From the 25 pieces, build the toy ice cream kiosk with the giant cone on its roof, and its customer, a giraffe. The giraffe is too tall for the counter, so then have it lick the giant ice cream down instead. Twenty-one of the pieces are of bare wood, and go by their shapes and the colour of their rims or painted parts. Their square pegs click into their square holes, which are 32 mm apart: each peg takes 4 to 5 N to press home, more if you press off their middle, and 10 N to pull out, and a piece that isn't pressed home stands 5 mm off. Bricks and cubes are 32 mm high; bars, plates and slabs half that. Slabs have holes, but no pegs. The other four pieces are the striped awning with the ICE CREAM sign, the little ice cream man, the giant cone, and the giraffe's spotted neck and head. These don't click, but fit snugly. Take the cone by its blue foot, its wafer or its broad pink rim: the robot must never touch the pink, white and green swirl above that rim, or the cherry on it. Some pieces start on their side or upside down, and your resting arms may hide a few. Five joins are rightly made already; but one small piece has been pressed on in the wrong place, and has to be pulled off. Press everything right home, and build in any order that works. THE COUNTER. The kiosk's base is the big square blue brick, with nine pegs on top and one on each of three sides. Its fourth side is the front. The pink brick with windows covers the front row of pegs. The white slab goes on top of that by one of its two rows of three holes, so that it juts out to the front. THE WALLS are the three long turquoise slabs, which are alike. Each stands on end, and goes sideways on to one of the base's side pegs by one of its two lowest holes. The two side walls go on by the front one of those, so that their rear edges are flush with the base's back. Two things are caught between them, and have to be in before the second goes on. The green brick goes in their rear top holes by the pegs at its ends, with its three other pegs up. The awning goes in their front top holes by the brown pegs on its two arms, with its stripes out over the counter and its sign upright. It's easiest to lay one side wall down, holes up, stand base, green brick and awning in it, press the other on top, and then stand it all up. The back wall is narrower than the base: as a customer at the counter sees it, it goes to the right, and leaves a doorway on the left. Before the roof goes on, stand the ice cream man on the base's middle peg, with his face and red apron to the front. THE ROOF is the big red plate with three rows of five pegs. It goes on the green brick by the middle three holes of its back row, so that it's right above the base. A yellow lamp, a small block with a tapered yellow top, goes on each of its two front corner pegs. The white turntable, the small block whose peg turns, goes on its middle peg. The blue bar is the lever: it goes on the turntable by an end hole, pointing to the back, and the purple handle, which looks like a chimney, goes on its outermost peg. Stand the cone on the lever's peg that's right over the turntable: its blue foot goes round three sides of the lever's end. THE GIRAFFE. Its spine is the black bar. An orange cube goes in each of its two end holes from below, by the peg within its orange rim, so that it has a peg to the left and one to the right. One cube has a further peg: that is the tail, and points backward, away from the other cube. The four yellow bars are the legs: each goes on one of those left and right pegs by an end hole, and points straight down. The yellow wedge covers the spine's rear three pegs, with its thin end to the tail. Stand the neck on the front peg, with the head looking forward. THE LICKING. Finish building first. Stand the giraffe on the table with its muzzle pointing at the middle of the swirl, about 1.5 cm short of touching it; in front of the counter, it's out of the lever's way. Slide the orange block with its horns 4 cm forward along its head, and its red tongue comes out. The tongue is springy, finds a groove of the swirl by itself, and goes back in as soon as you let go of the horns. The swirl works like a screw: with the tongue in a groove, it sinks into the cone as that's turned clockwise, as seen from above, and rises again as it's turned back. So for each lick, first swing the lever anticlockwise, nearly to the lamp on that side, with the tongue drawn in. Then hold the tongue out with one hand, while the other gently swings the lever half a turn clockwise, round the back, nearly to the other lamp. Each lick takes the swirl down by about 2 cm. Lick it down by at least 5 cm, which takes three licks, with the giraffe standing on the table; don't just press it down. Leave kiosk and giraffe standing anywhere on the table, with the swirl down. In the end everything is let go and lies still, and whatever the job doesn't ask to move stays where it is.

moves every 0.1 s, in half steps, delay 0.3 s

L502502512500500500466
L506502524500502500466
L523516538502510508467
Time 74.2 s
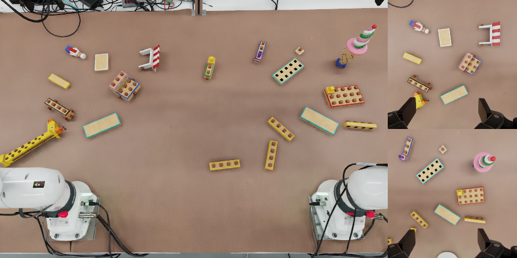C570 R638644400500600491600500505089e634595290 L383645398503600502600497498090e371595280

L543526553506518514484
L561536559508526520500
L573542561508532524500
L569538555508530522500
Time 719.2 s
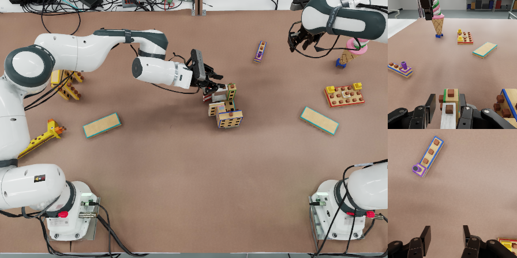C570 R599715418499600499597501523050e627602310 L521723384586549514515502401038e372655349

hold
hold
hold
hold
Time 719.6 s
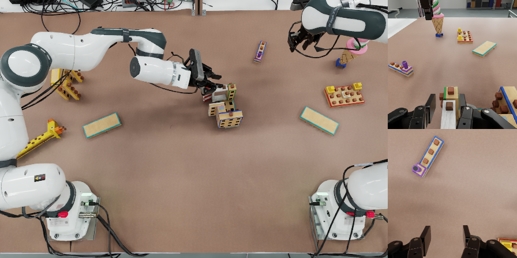C570 R599715418499600499597501523050e627602310 L520723384586549514515503401038e371653349

hold
hold
hold
hold
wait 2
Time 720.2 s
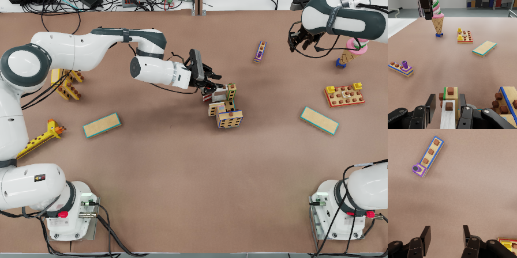C570 R599715418499600499597501523050e627602310 L520722384586550515515503401038e371653349

hold
L496496500500494502500
L492490500500490504500
L482480498498482506500
L474474498498478508500
L456472497496468512540
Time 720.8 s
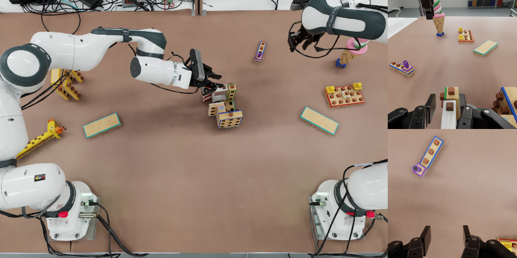C570 R599715418499600499597501523050e627602310 L520722385584551517518503402038e369652348

L442470497496462514540
L426470497496456518540
L418468499496454518535
L410466501496452520522
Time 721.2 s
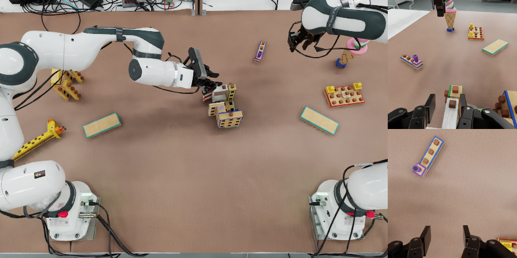C570 R599715418499600499597501523050e627602310 L516719384578557527532501405053e363648346

L406466502494450520509
L400464504492450520500
L398462508490450518500
L398464516488452520500
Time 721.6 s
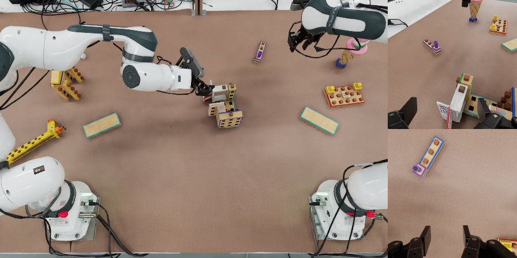C570 R599715418499600499597501523050e627602310 L504715383564565541553501415088e356637340

L400468522486454520500
L409484535484468526500
L419498543480482530500
L427512545477498532500
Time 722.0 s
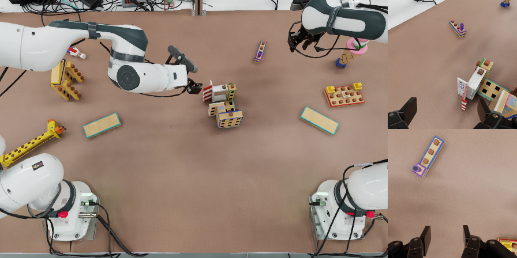C570 R599715418499600499597501523050e627602310 L488713383544576547572502430088e352625331

L435518545475508532500
L467502541484508518500
L471502534484510514500
L468508525480512512500
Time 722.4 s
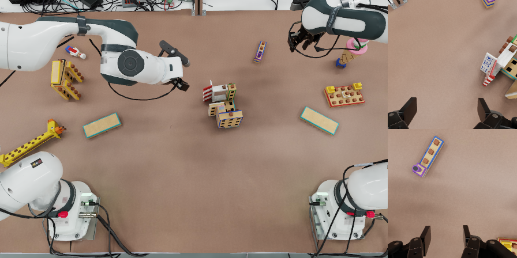C570 R599715418499600499597501523050e627602310 L472719385523589539575509435088e351620326

L468508521480512510500
L462510519480512510500
L456512515478512510500
L454514509476512510500
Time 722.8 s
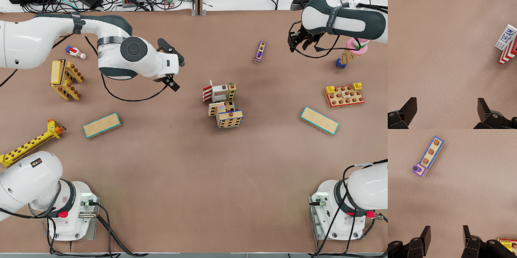C570 R599715418499600499597501523050e627602310 L462723386511595529571513431088e350620326

L452514505476512508500
L450514503478512508500e474522510
L448514501478512508500e476520508
L472506508484508502500
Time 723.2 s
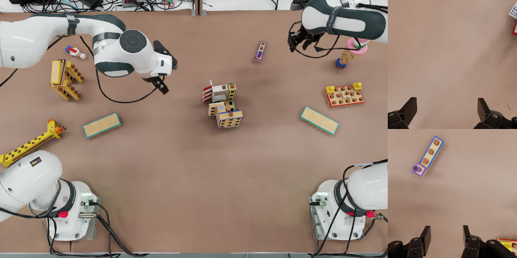C570 R599715418499600499597501523050e627602310 L449728383499598518566514426088e347621326

L470508506486508502500
L464512501484508504500
L452518497482510508500
L470512506486508502500
